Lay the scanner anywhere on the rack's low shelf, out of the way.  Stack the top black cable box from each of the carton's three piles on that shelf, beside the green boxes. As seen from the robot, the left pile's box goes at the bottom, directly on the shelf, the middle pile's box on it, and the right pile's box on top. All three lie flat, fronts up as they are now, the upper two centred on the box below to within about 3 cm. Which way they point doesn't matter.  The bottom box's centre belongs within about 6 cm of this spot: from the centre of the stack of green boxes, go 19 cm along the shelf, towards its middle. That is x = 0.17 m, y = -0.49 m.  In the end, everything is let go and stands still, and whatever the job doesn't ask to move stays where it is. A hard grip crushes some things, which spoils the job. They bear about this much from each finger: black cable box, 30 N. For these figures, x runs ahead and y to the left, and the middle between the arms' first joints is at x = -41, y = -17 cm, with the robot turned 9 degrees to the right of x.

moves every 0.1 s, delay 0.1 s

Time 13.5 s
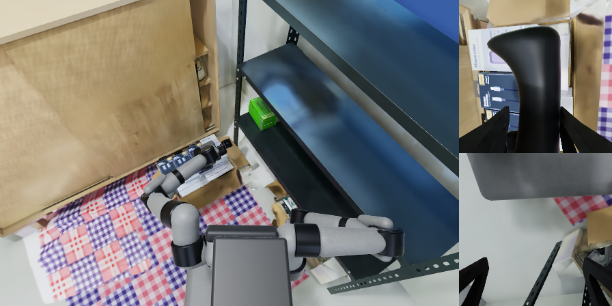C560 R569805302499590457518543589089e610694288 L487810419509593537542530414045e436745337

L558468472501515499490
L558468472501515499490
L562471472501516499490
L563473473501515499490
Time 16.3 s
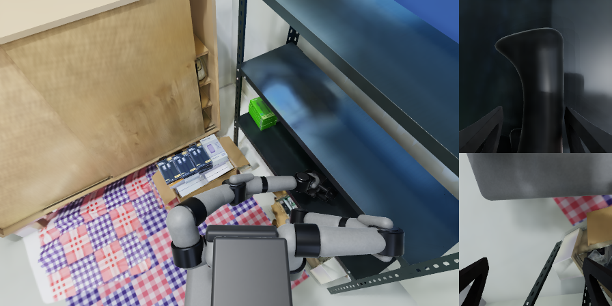C560 R569805302499590457518543589089e610694288 L608808372537593509438531428057e509736340

hold
hold
hold
hold
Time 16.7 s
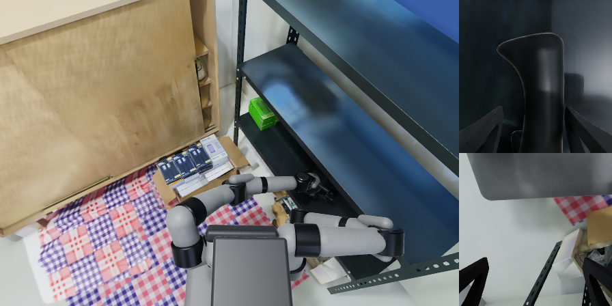C560 R569805302499590457518543589089e610694288 L608807372538592508439531428057e508736340

hold
hold
L494479498
L489458497
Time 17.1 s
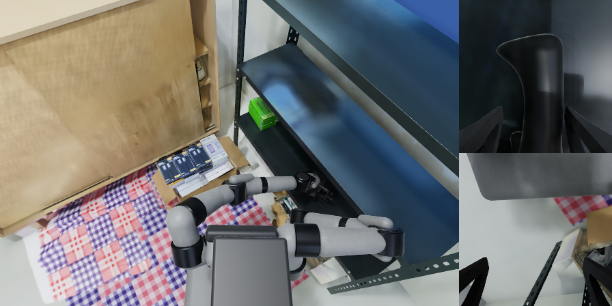C560 R569805302499590457518543589089e610694288 L608806371538592507438531428057e507736341

L479452504501497500500
L471461508502496501500
L448484518504488504500
L433498525506481506500
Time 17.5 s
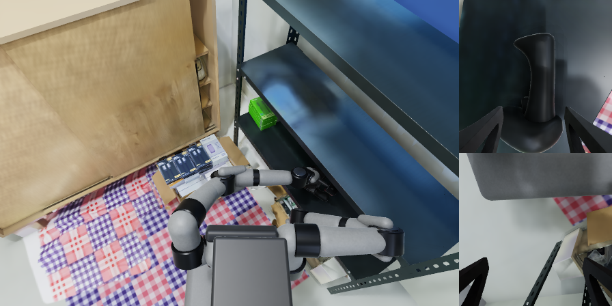C560 R569805302499590457518543589089e610694288 L600789370538592509441532426057e496731347

L426506529507478506500
L425508527507479505500
L426508526507480505500
L425508525507480506500
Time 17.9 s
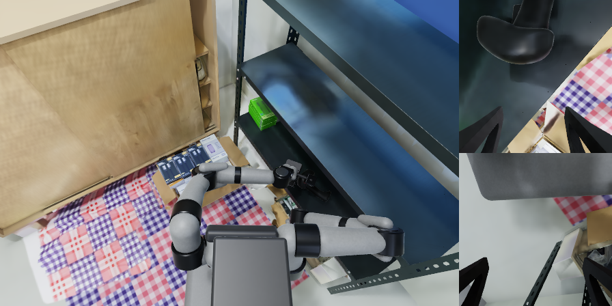C560 R569805302499590457518543589089e610694288 L570790382526592528464536414057e478731350

L425508524507480506500
L426507523507480505500
L426510521507479505500
L427513519506479505500
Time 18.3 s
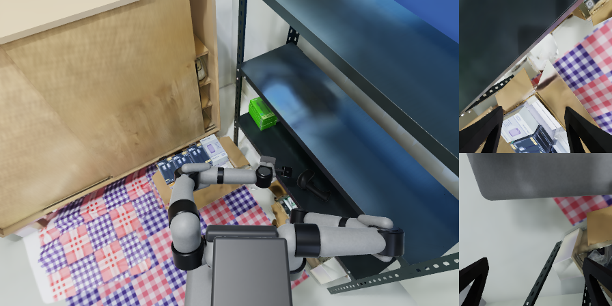C560 R569805302499590457518543589089e610694288 L541793392510591541486542410057e462733349

L430515517504482503505
L431517515503485502505
L430522510500487502505
L430526507499488501500
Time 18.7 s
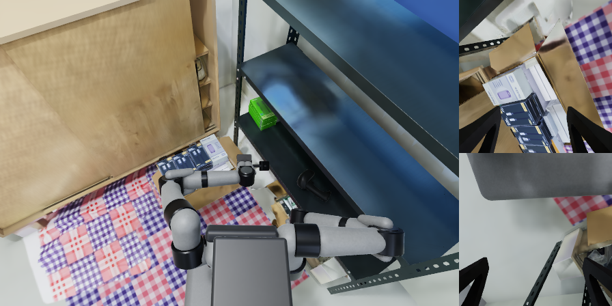C560 R569805302499590457518543589089e610694288 L518798398500589545503545411061e450738344

L433528505499489500505
L434532502498490500500
L436533500498490500505
L435532501498490500500
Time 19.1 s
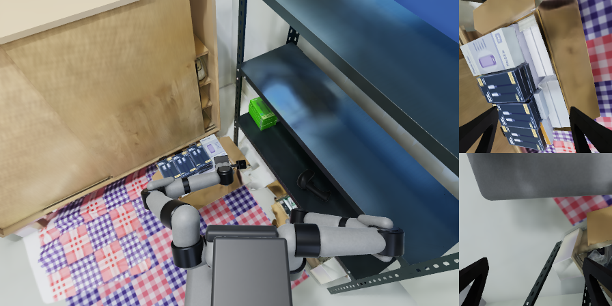C560 R569805302499590457518543589089e610694288 L493810401494591542517542411066e435742335

L436533500498490500505e476503478
L436534500497490501500e479502480
L434533501497490501505
L435532500498490500500
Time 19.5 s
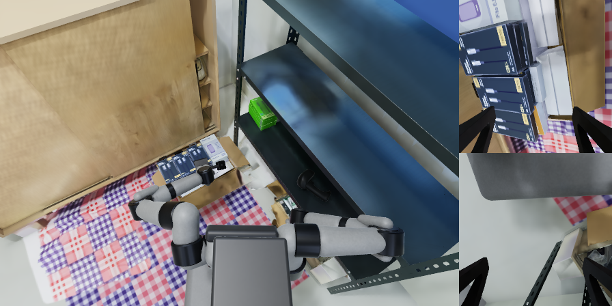C560 R569805302499590457518543589089e610694288 L468822403489592539529540413072e425745327

L435534498497490500505
L436535497497490501500
L437533499497490501505
L438532500498490500500
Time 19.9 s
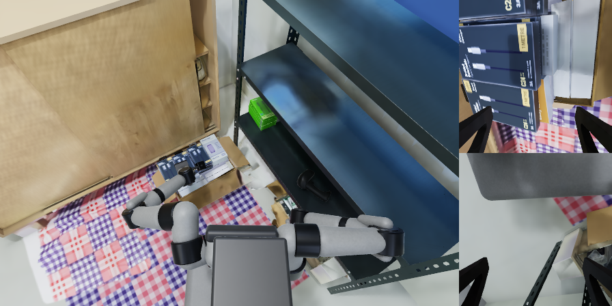C560 R569805302499590457518543589089e610694288 L443834404485593534540537416077e421747321

L463520498498494500500
L489509495
L506502499
L506501499
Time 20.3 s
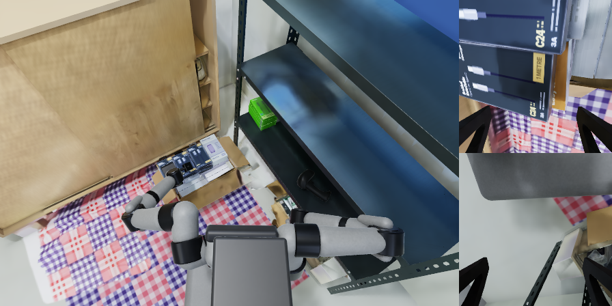C560 R569805302499590457518543589089e610694288 L428841404481593531547536419079e420749320

L504501499
L503500499
L503501498
L502501499
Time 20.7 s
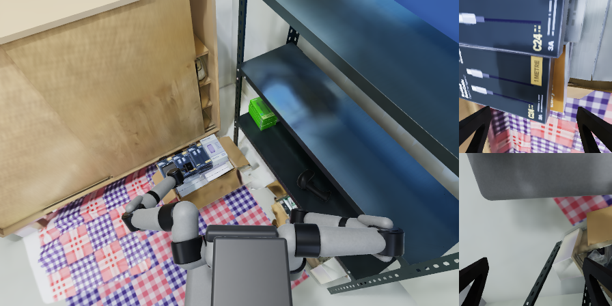C560 R569805302499590457518543589089e610694288 L430841404482593531546536419079e421749320

hold
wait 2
L500509501
L500519503
L500524504
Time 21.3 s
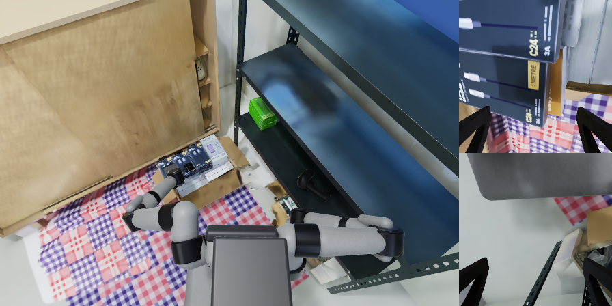C560 R569805302499590457518543589089e610694288 L430843404482594530546535419079e422751320

L500525503
L500522499506500502494
L499521494511500505494
L500517489511500507489
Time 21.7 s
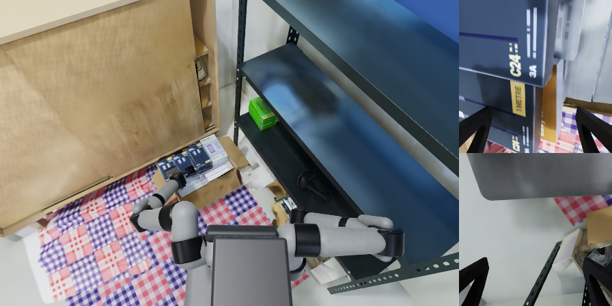C560 R569805302499590457518543589089e610694288 L431853404480590537544543421074e426757320

L500512486510499507489
L501509486510499506489
L501509485510499507489
L500508485511499508489
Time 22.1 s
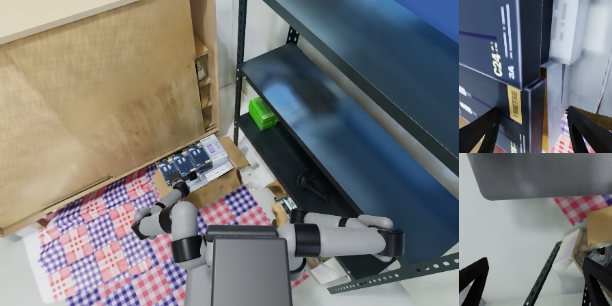C560 R569805302499590457518543589089e610694288 L431853404472581552540559429060e426763315

L499508485513499509489
L501508486517499511489
L502507487520499512489
L502508487518499511489e525535473
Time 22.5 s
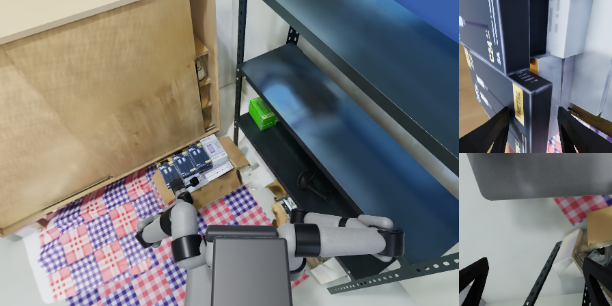C560 R569805302499590457518543589089e610694288 L431853401462561569530579446042e430771308

L502509488515499509492e532539466
L503509487513499508494
L504510487513499507500
L504502495508499504500e540525477
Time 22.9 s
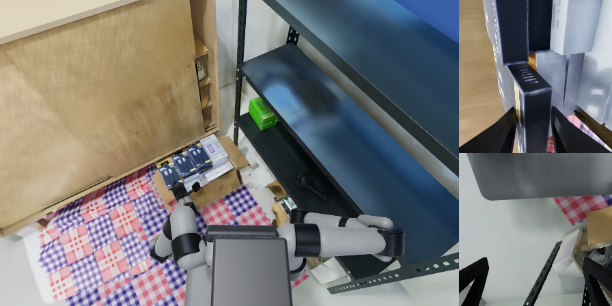C560 R569805302499590457518543589089e610694288 L431852400455537581518593468031e441784298

L505495501e522512488
L502487505497499498500
L496482503496499498500
L493479501497500500494
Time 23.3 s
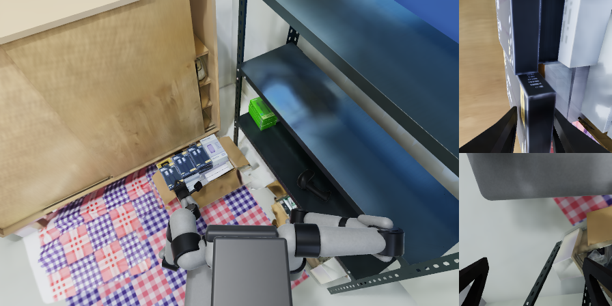C560 R569805302499590457518543589089e610694288 L433849401454535582519594471031e449789291

L494480500497500500494e494499487
L496480500498500500489e497500488
L493479500500499501489
L493479500500499501489
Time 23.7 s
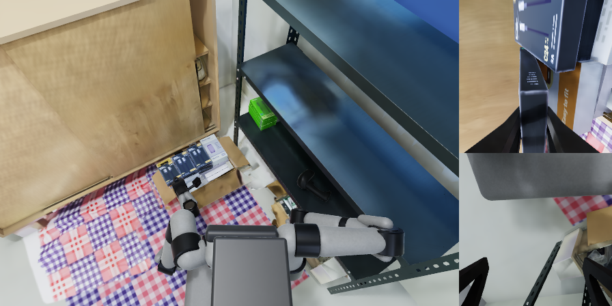C560 R569805302499590457518543589089e610694288 L433841403456538581520592467020e446788288

L492479500500499502491
L493466502500499502492
L493455504500499502494
L495468503501500502504
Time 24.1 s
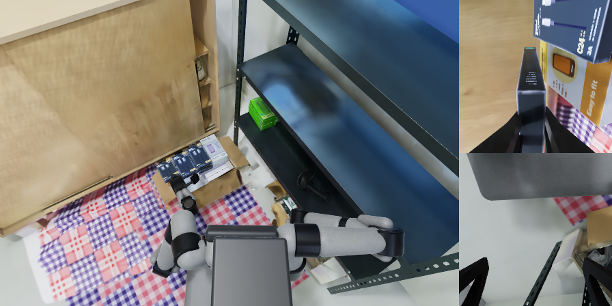C560 R569805302499590457518543589089e610694288 L431831403455539580520592467017e442787286

L497488501
L497501498
L497502497
L497501498
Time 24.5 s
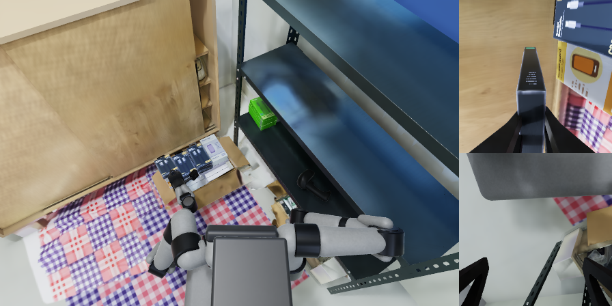C560 R569805302499590457518543589089e610694288 L431824404455538581519593468017e439785286

L497500499
L497500499
L498499499
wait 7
L526488507500507500500
L552477514500514500500
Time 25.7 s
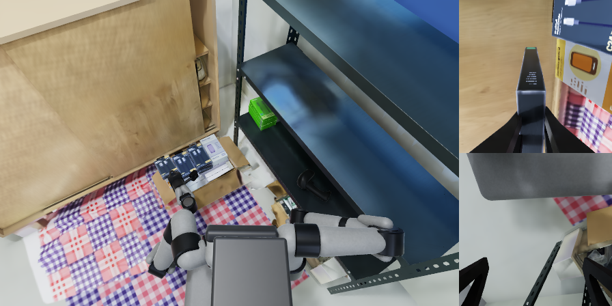C560 R569805302499590457518543589089e610694288 L431825404455538581518593467017e439785286

L569470519501518499500
L562465520502517500500
L561466518502517500500
L564467517502518500500e491488526
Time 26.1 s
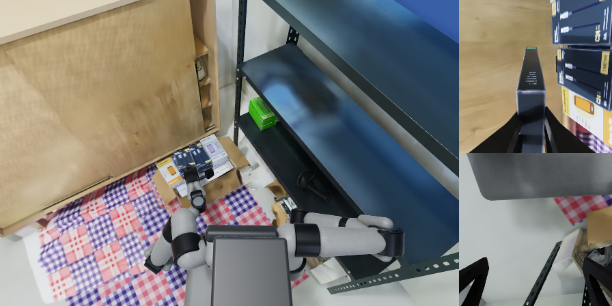C560 R569805302499590457518543589089e610694288 L456815409474538589510593464017e436782290

L566468515501518500500e493488528
L565466513501517500500
L565465509502515499500
L570468504502515499500
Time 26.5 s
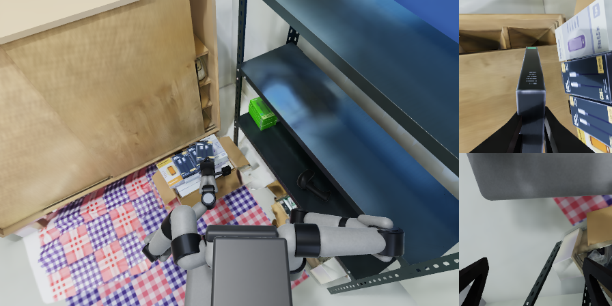C560 R569805302499590457518543589089e610694288 L481804413495537593501593463017e435779300

L571469501502515499500
L571469500502515499500e513494529
L569473501501515499500e517493531
L568475504501514500500
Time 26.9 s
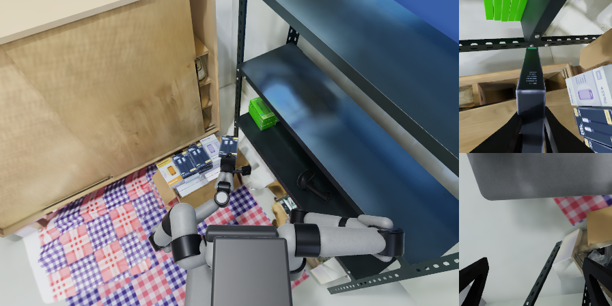C560 R569805302499590457518543589089e610694288 L509793411515536592495593465017e441778309

L565480511501512500500
L569485513501512500500
L567494519500511500500
L567498524499510500500
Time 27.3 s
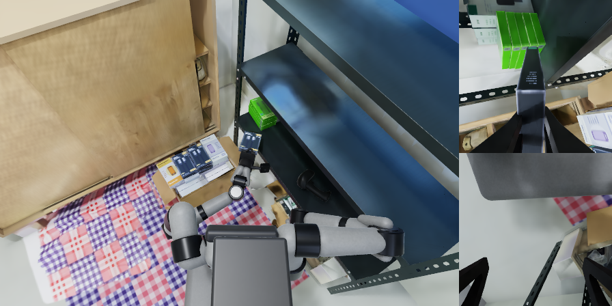C560 R569805302499590457518543589089e610694288 L534788416528535589489594466017e453776320

L566499528499510499500e548488532
L564497531500509498500e550483531
L560496531501509499500
L559498528500509498500
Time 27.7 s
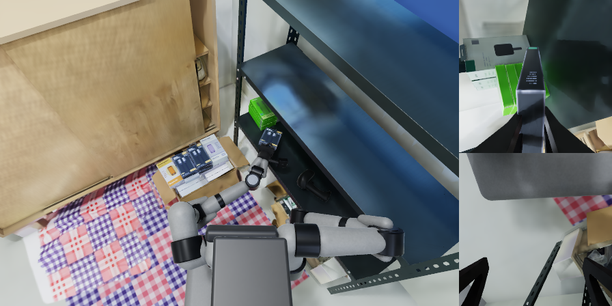C560 R569805302499590457518543589089e610694288 L558792426538539584483592466017e471773330

L541506516500506498500
L522514507501503498500
L509518501501502498514
L501522499
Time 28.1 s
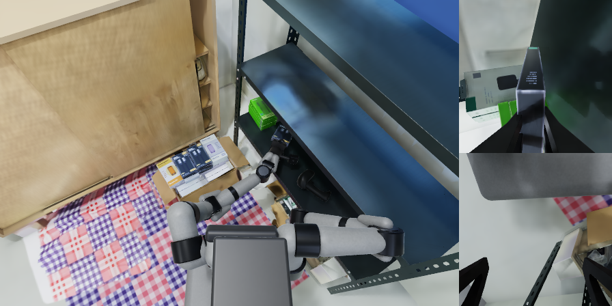C560 R569805302499590457518543589089e610694288 L571796432545537581482593467019e485767335

L501516497497500501509
L503511497495501502500
L504510498495501502506
L503511499495501502506
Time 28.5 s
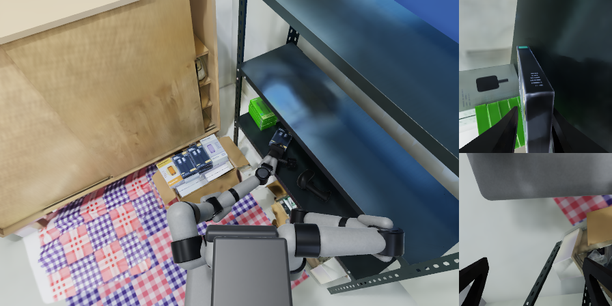C560 R569805302499590457518543589089e610694288 L571804431543542580480591463030e486768334

L503508500495501502505
L502501501497500501500
L498497490
L492498478
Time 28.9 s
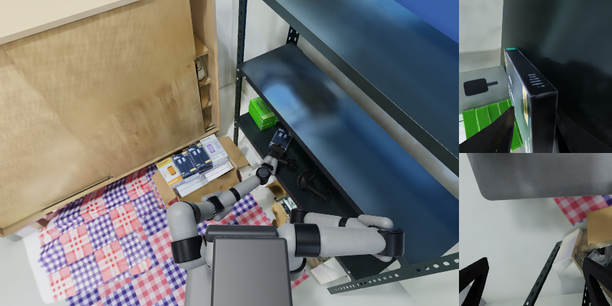C560 R569805302499590457518543589089e610694288 L571806430542546578477589460035e486768334

L489496470
L485498468e467509491
L490498481e479503497
L496500494
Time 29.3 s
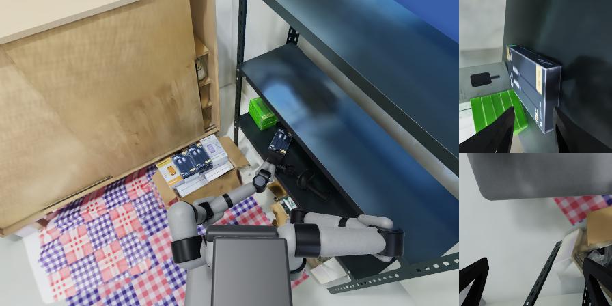C560 R569805302499590457518543589089e610694288 L567803420543546578478589460036e477772331

L499500502
hold
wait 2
L476493492495493501500
L452487483492485502500
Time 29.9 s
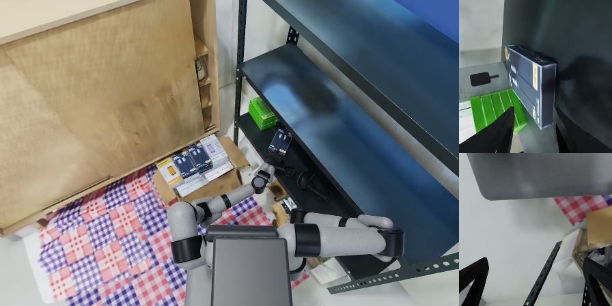C560 R569805302499590457518543589089e610694288 L564803419541548578478588458036e473772330

L443485478492482503500
L442494478491483504500
L442499484491484503500
L443503488491485502500e470488501
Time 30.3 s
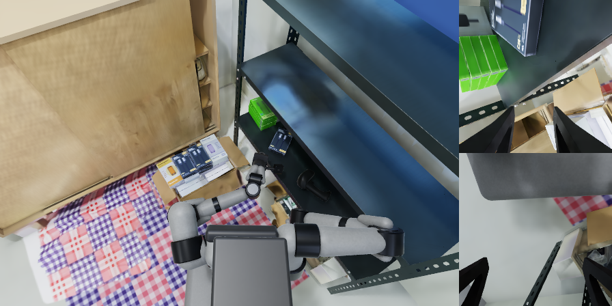C560 R569805302499590457518543589089e610694288 L542799412519559578488580442036e462772329

L443515493491487501508e470492497
L443522497491489500508
L440528501490487499510
L440532501490487498506
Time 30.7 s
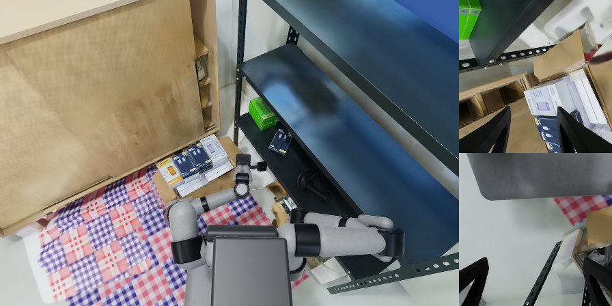C560 R569805302499590457518543589089e610694288 L519803411505568573499573432044e451769327

L443533499490488498508
L443533499490488499506
L446532500490489499509
L446531501491489498506
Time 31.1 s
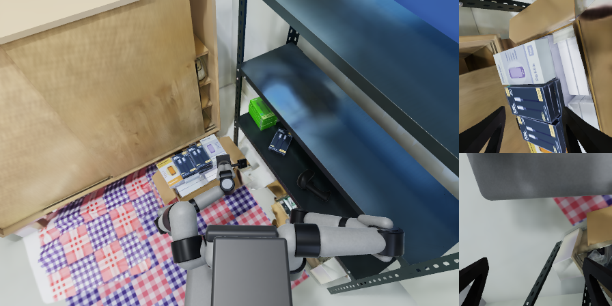C560 R569805302499590457518543589089e610694288 L495816413493578562515563423053e443771322

L445533500490489498508
L443535499489489499506e489499494
L445534499489489499508
L444531502491488499506
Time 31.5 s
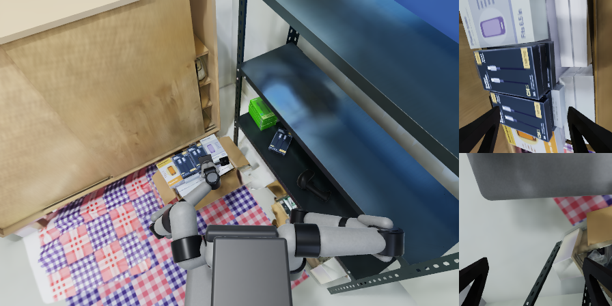C560 R569805302499590457518543589089e610694288 L472828414486586549530551419063e439772318

L444530503491488498508
L447533500490489498506
L472520499494494498500
L496507499
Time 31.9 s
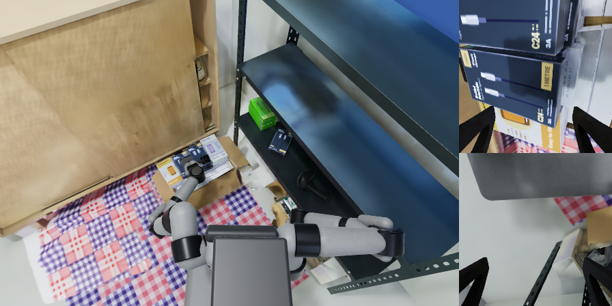C560 R569805302499590457518543589089e610694288 L448840415479592535545540420072e438772319

L509499502
L507500501
L505500500
L505500500
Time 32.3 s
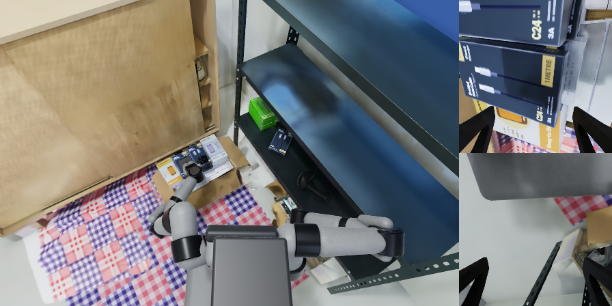C560 R569805302499590457518543589089e610694288 L448841415480592534546539420072e439772319

L504501500
L503501499
L502501499
hold
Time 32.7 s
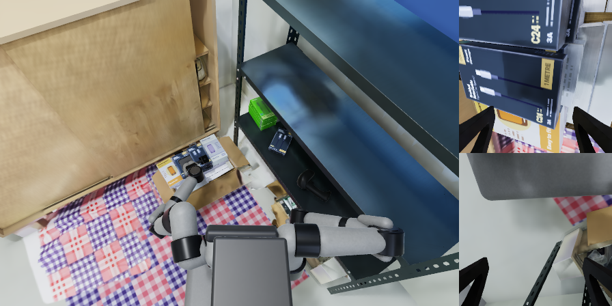C560 R569805302499590457518543589089e610694288 L449840415481592534545539420072e439772319

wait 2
L501510500
L501519500
L500525500
L497524499
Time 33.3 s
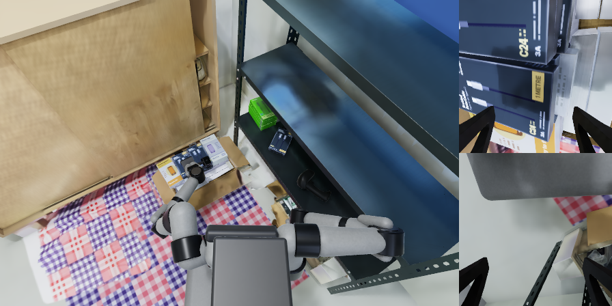C560 R569805302499590457518543589089e610694288 L451845415482592534544538419072e441774319

L496522496507500505494
L496521492513500508494
L495518486515499509489
L496514484513499508489
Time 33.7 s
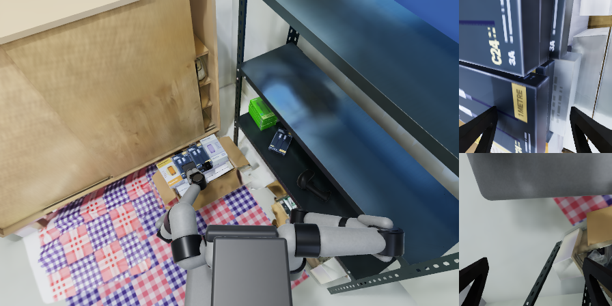C560 R569805302499590457518543589089e610694288 L450851415475585546540552425065e445779315

L496511484513499508489
L497511484514499509489
L498510484517499511489
L498510484519499512489
